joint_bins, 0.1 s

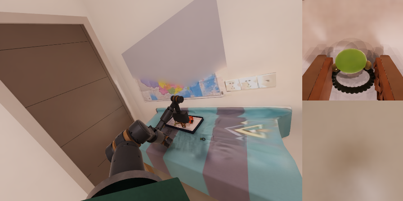R joints 117 -88 72 77 -8 -50 -157, 515 -419 -253, 54 1 -84, -2 -100 -2, 72. L joints -130 -51 73 -88 -33 115 -12, 462 780 18, 1 0 -100, 47 -88 1, 19. Base. Head 77 37. Camera 200 39 609, 11 94 -31, 90 -23 -38

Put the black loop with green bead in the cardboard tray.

128 128 128 128 128 128 128 255 128 128 128 128 128 128 128 34 128 128 128 128 128
